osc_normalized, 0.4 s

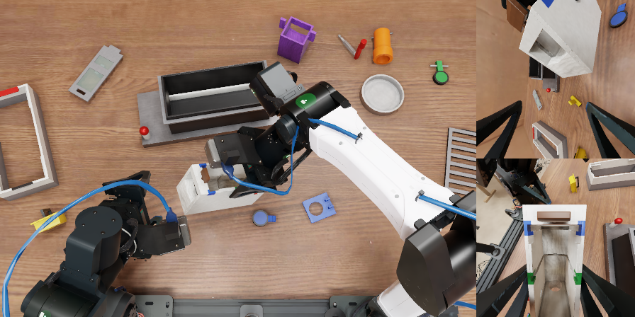R 229 41 164, -29 61 -74, 94 32 -11, 56. L 191 179 176, 74 -27 -62, -66 -14 -74, 92. Camera 28 35 895, 31 -1 -95, 0 -100 1

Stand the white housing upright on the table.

[-0.015, 0.066, -0.169, -0.188, -0.221, 0.371, 0.67, 0.082, 0.196, 0.001, -0.202, 0.246, 0.359, -0.97]
